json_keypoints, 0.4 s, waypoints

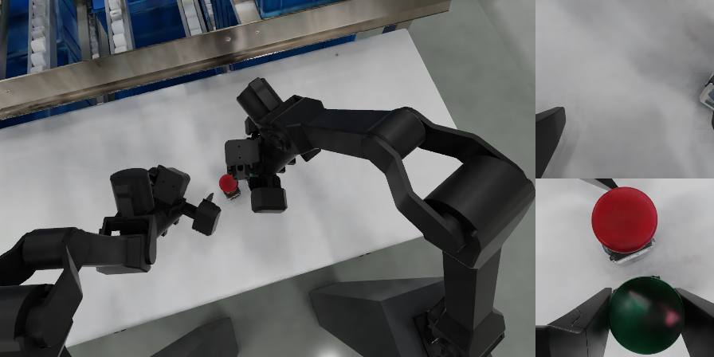R 359 -34 84, 5 38 -93, 98 -20 -3, 33. L 381 96 43, 52 -47 -72, -66 -75 1, 86. Camera 148 4 746, 28 -9 -95, -28 -96 1
{"right": {"points": [353.5, -79.2, 194.8, 333.1, -29.0, 84.6, 384.8, -39.3, 82.9]}, "left": {"points": [319.5, 152.4, 128.8, 346.4, 56.6, 43.4, 416.3, 136.2, 41.8]}}

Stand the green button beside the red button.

{"right": {"points": [353.1, -77.3, 191.4, 349.0, -30.6, 80.5, 368.5, -34.7, 79.9]}, "left": {"points": [319.5, 152.4, 128.7, 346.3, 56.6, 43.2, 416.3, 136.2, 41.7]}}
